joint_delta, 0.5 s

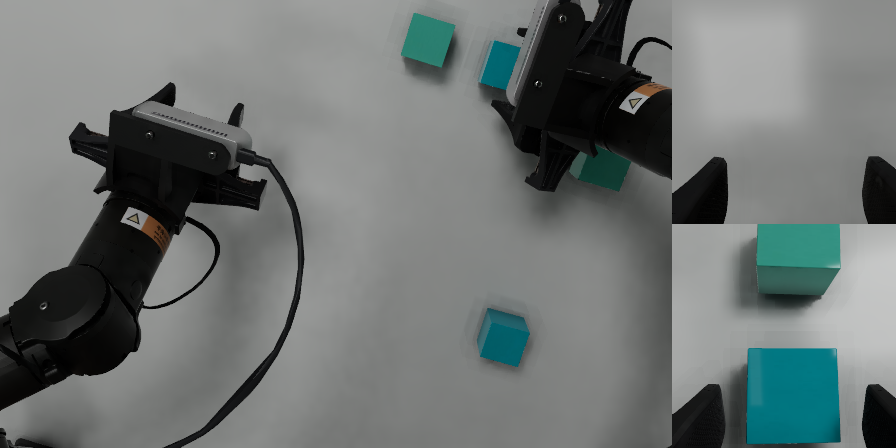R joints 11 107 -126 27 67 -86, 472 -126 410, 56 55 -62, 77 -7 63, 59. L joints -47 76 -69 69 49 -72, 368 143 406, 95 -2 -32, -4 -100 -7, 58. Camera 118 -44 930, 32 8 -95, 24 -97 0

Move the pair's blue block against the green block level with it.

R509528498496481497497
